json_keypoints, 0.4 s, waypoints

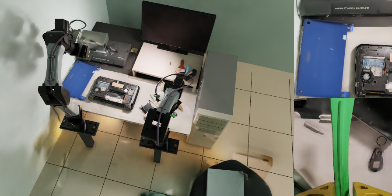R 161 -248 79, 4 5 -100, 85 -53 1, 14. L 275 276 306, 47 -1 -88, 1 -100 1, 94. Camera -473 -274 1284, 49 12 -86, 23 -97 0
{"right": {"points": [156.1, -254.2, 198.7, 147.1, -239.4, 78.8, 175.8, -257.5, 79.2]}, "left": {"points": [218.6, 276.7, 411.7, 275.4, 218.7, 306.4, 274.6, 333.1, 305.2]}}

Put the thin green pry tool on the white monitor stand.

{"right": {"points": [174.4, -244.8, 247.4, 171.4, -232.9, 127.6, 184.7, -247.9, 127.5]}, "left": {"points": [218.6, 276.7, 411.8, 275.5, 218.7, 306.5, 274.6, 333.1, 305.2]}}
